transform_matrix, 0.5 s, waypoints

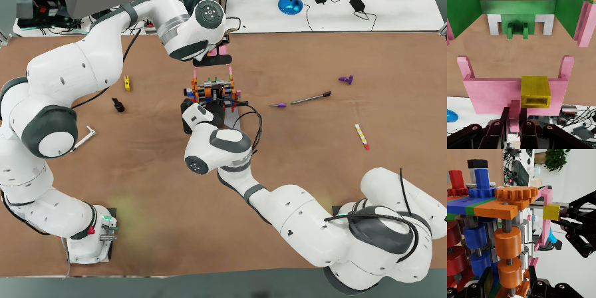R 394 9 333, 91 -17 -37, 38 3 92, 48. L 572 47 370, 49 5 -87, -11 99 0, 13. Camera -177 3 1172, 39 0 -92, -1 -100 0
right matrix: 0.150 0.380 0.913 0.394 0.985 0.025 -0.172 0.009 -0.088 0.925 -0.371 0.333; gripper: 0.048
left matrix: -0.864 -0.108 0.492 0.572 -0.096 0.994 0.050 0.047 -0.494 -0.004 -0.869 0.370; gripper: 0.013

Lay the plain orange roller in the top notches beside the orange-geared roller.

right matrix: 0.148 0.381 0.913 0.392 0.985 0.025 -0.170 0.010 -0.088 0.924 -0.371 0.333
left matrix: -0.873 -0.099 0.477 0.566 -0.092 0.995 0.039 0.046 -0.478 -0.010 -0.878 0.371; gripper: 0.000
